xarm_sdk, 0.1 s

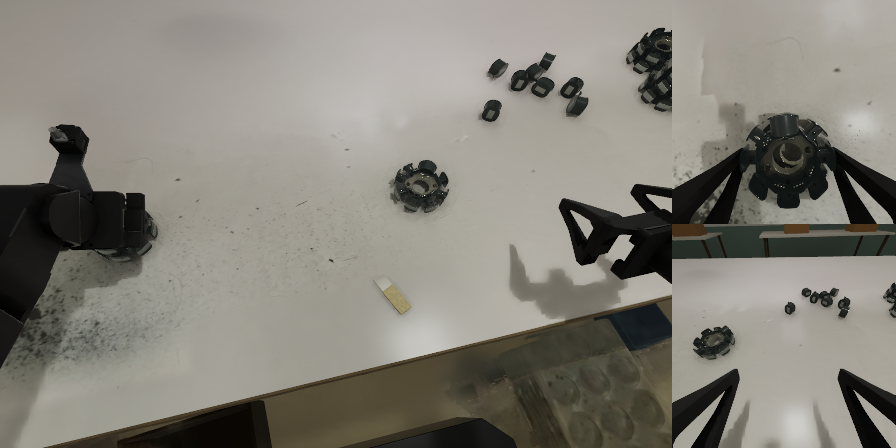R 441 -226 112, 93 1 -38, 0 -100 0, 99. L 581 403 48, 48 6 -88, -11 -99 -13, 84. Camera 292 147 460, 47 -11 -88, -21 -98 1
right.set_servo_cartesian([441.4, -225.6, 112.0, -179.4, -67.7, -0.3])
right.set_gripper_position(841)
left.set_servo_cartesian([580.7, 402.6, 48.1, -171.5, -27.7, -10.2])
left.set_gripper_position(718)

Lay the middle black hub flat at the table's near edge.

left.set_servo_cartesian([581.4, 403.7, 56.7, -171.4, -27.7, -10.2])
left.set_gripper_position(592)
